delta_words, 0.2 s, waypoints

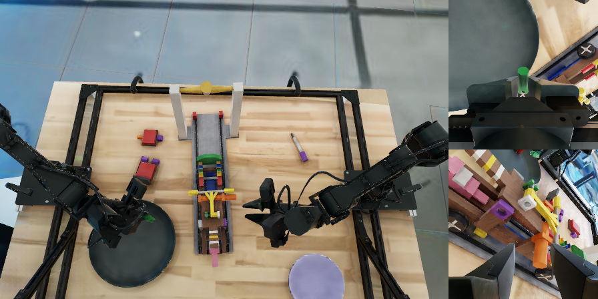R 84 901 214, -86 47 18, -22 -67 71, 28. L -211 941 210, 56 83 7, 46 -38 80, 12. Camera 1037, 2 92 40, 100 -2 0

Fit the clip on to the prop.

R open 1 L right 11 up 9 near 2 tipaway 4 cw 7 tipright 1 close 12
